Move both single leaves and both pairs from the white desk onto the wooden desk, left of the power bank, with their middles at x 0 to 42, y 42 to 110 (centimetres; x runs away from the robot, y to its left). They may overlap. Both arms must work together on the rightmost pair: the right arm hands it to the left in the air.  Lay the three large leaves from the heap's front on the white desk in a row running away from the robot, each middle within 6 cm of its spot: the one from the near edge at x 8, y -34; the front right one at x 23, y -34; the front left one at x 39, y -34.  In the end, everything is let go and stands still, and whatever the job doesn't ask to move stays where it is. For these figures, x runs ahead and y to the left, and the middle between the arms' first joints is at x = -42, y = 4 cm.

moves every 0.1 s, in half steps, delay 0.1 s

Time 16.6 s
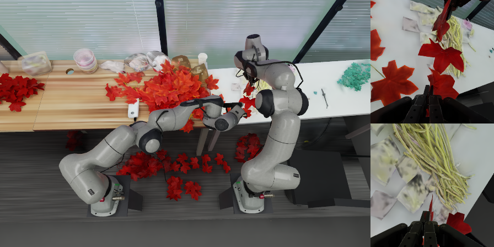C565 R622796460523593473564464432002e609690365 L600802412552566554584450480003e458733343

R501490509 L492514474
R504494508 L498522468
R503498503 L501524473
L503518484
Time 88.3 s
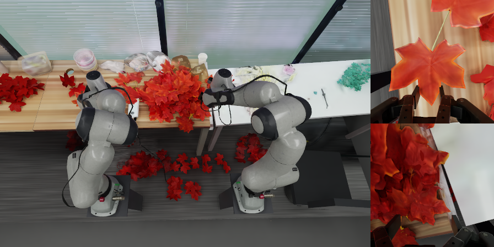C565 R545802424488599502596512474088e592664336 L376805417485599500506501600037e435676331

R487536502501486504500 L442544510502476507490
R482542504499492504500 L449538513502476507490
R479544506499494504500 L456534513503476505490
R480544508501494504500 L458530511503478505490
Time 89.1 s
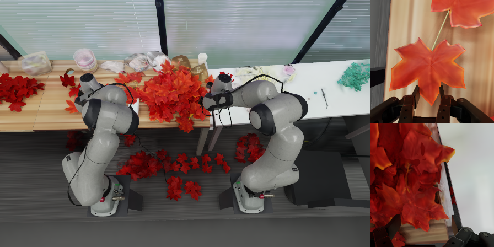C565 R545811423486599502598514483088e592668342 L362816419484599497489501599037e434685344

R482518511 L485506508503488503490
R482520511 L483508507501488503490
R481522513 L483508507501488503490
R481522513 L485506508501488503490
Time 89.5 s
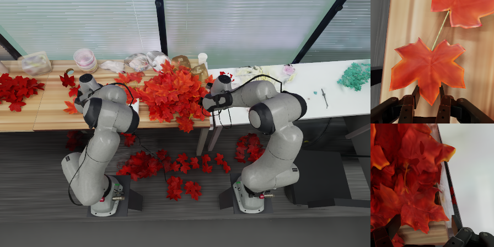C565 R545813422486599502597514483088e592668343 L360818420484599497486501599037e433687346

R481518513 L492502506501490503490
R481514513 L496498505501492503490
R481510513 L501496504501494503490
R481506513 L503494503501494503490
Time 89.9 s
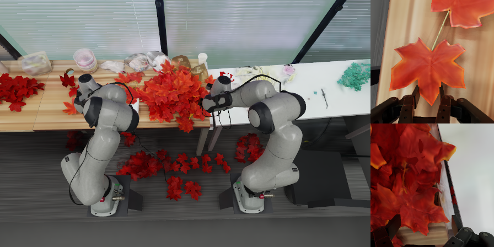C565 R545815422486599502597514483088e592669344 L358820420484599496484501599037e433689348

R483506513 L503494503501494503490
R487504513 L504494501501494503490
R495504509 L502494501
R499502504 L503494499
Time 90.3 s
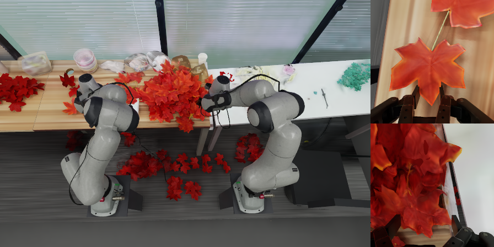C565 R543816424485599502597515483088e592670345 L358819421483599497482500598037e433689348

L501496498
R503498497 L501496498
R503498497 L499496497
R503498497 L495496496
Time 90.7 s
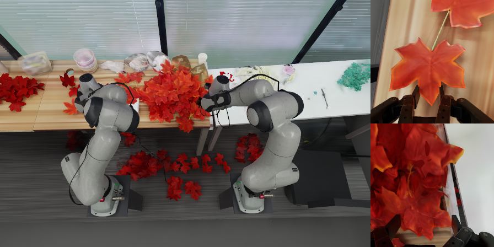C565 R542816424485599502597515484088e591671346 L359819421483599497481500598037e433689348

R503498497 L493496496
R503498497 L493496496
R503498497 L496498494
R503498497 L497498495
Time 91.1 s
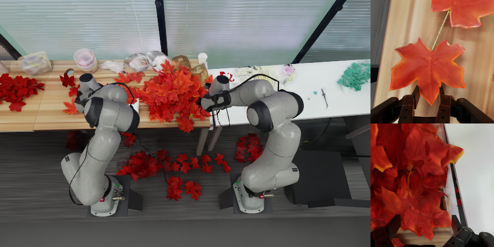C565 R542816424485599502598515484088e591671346 L359819421483598497481500598037e433689348

R503498497 L498500493
R503498497 L500500494
R503498497 L499500496
R503498497
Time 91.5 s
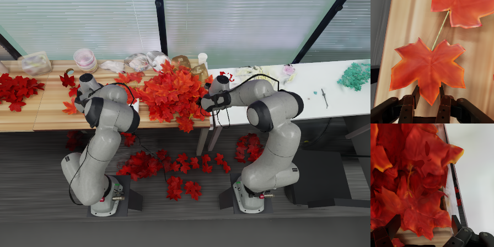C565 R542816424485599502598515484088e591671346 L358819421482598497481500598037e433689348

R503498497
R503498497
R503498497
R503510505 L502504501
R503522511501500498500 L503508499
R503534518503502499500 L503516499
R500546525 L503524499
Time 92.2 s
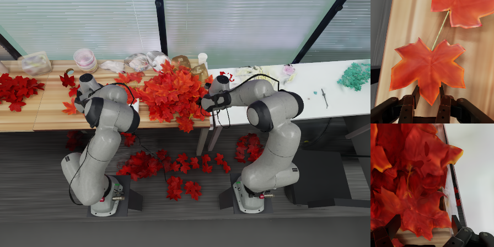C565 R543816424485599502598515484088e592671346 L358819421482598496481500598037e434689348

R493546527 L502530501
R489544528504502499500 L503534503
R484540528 L502532507
R483536526 L501530509
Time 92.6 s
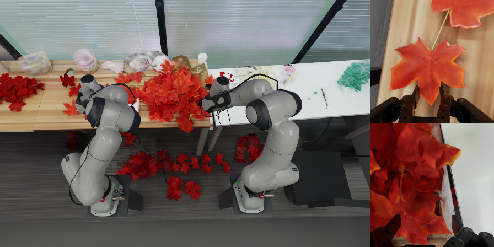C565 R544821425486599502598514485088e591673349 L358821419481598495482502598037e434690348

R484526524 L500524513506498496490
R484520522 L501518515506498496490
R487516521 L501516515506498496490
R487514519 L503514516506498494490
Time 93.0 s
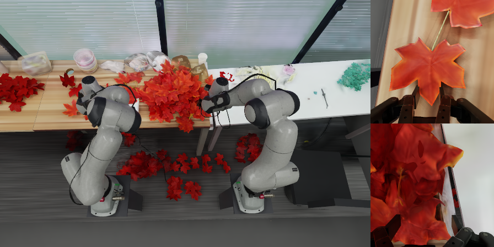C565 R544823426486599502598514485088e591675351 L358823418480598494482502598037e434691349

R488514517 L503514516506498494490
R487514515 L503512516504500495490
R491512509502502501470 L502506513503502497515
R496506507500502500470 L502502513503502499515
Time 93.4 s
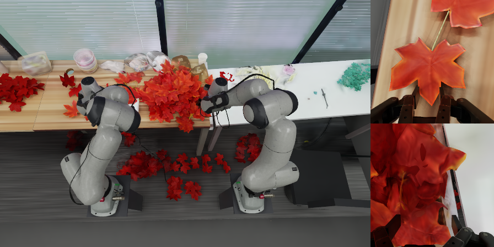C565 R543824428486599504598514484087e590676352 L358824419482598496480501598037e434691350

R501502504500500500471 L501500509501502498515
R502498501500500500484 L501500503500502500506
R502498501500500500484
R502498501500500500484
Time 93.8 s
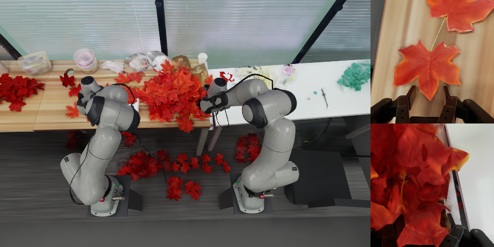C565 R542825428486599504598514484073e589677352 L358824421483598497481500598052e433692350

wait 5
R504486501 L506486500
R506474500 L512472502
R508452501 L520450503
R511432497 L529428501
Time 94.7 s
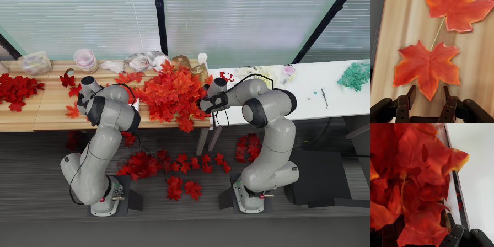C565 R542824429486599504598514484073e589676352 L358824421482598497482499598052e434692350

R513426492 L530426497
R514428484 L528434490
R513444479 L521454482495496496500
R515462475 L514472477495494496500
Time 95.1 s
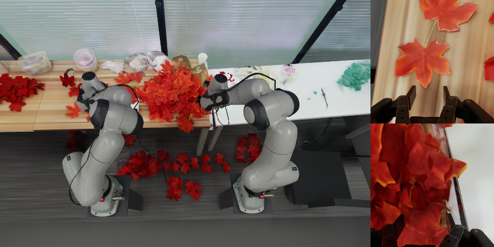C565 R542817431486599506598514485073e590674349 L361816424481598499484498599052e437690346

R513478473 L509482473495494496500
R514486471493502502490 L507484473495494496500
R514486471493502502490 L507484473495494496500
R511486472495502503490 L507484473495494496500
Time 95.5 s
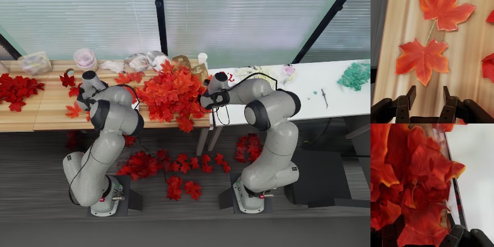C565 R542815431487599506598514485073e590673348 L362815424481598499484498599052e438690345

R508484475 L510486476496496494500
R505484478 L512488483497498495500
R501488485 L509492491
R501492492 L508496496
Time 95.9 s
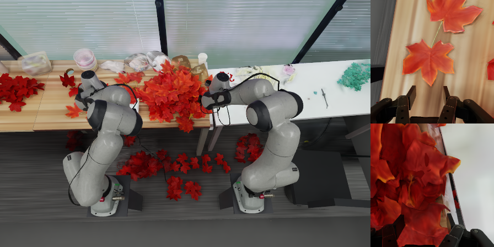C565 R544814428486599504597514482073e591671346 L362813422482598496481500598052e437687344

hold
R499504504
R498506506 L494502504
R498506506 L494502504
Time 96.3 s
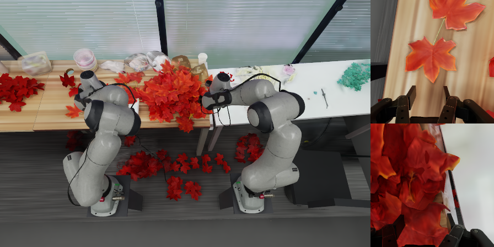C565 R544813427486599504598515483073e592670345 L364812421484599497481500598052e436685343

R498506506 L492502504
R498506506 L492502504
R498506506 L492502504
R498506506 L492502504
R496506505 L492502504
R496504505 L492502504
R497504508 L492502504
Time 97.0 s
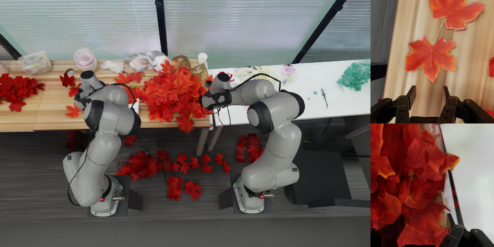C565 R544813427486599504598515484073e592670345 L364812421484599497481500598052e436685343

R497502508 L492502504
R497500508 L494502504
R497500508 L496500505
R498500506 L498500506
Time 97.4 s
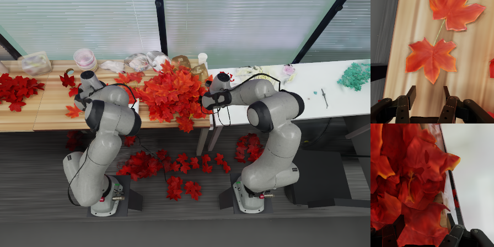C565 R544814427486599504598515484073e592670345 L363813421483598496481501598052e436686343

L499500504
L501500503
hold
R511496506501500498490 L491486495502512501536
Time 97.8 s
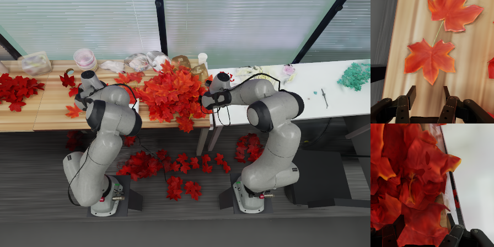C565 R543814428486599504597515483073e592671346 L363813421482598496482500598052e437686343

R521492513 L481472487504526501536
R544484527497500495490 L472456476503540503534
R561478537496500492490 L468448462503550503520
R577474542495498490490 L475446454502552501508
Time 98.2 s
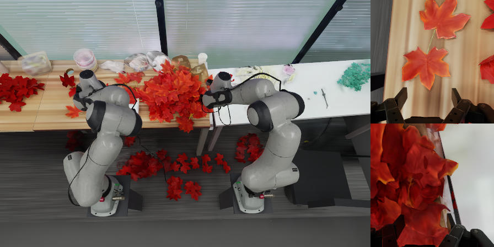C565 R546813431486599505598515483073e592671346 L358808422477597500493499600083e437685342

R584470547496498488490 L485450449503552497500
R570476536497498491490 L501466452501542490500
R570480536496498488490 L503470453502542488500
R574486537496496488490 L501472454501546490500
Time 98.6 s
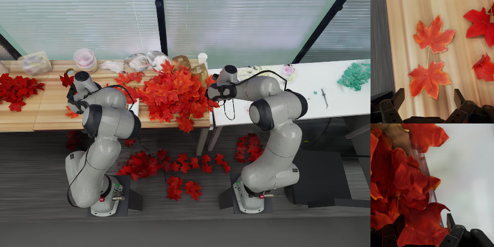C565 R557809438488599504598512483073e595671347 L351800419472596506515498599087e436680336

R565490532496496488490 L503478459501540490500
R569498540496498488490 L504478457501542490500
R573506545496498488490 L504478457501546490500
R565508540495498490490 L505484460501540490500
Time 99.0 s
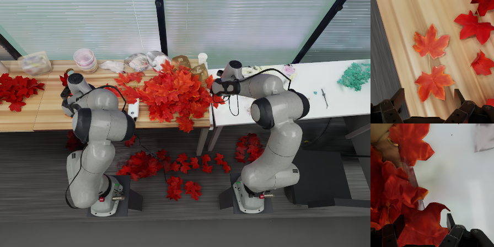C565 R566807444491600503598509483073e597672348 L347793416471595512533498594087e432673330

R569516546495498490490 L505486460501542490500
R572522549495496490490 L501486458501546490500
R562520542495496490490 L504494461499540489500
R565526547495498490490 L502496461499542489500
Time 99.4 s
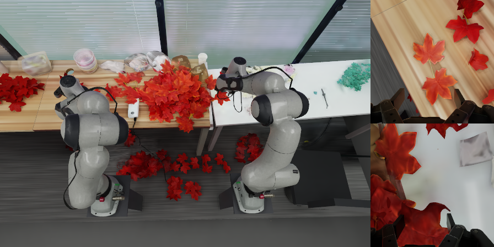C565 R575809451494600503598507483073e599675352 L343785413472594518550499586087e428667322

R566530549495498490490 L501496460499546491500
R558526542495498490490 L503504465499540491500
R562530548495498490490 L500502462499544491500
R567532552495498490490 L494502460500550494500
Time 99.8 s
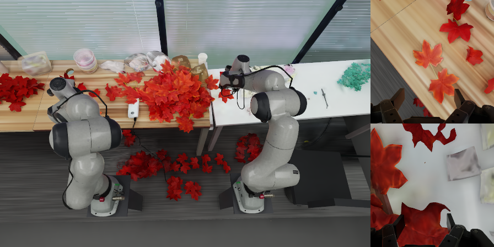C565 R583813457495600502598505483073e600681358 L340778410474594524565499576087e424663315

R554524541495498490490 L499512464498540493500
R549526535497498491490 L496512463498542493500
R543528529497498491490 L494510462497548495500
R532534519496496492490 L489502458497554495500
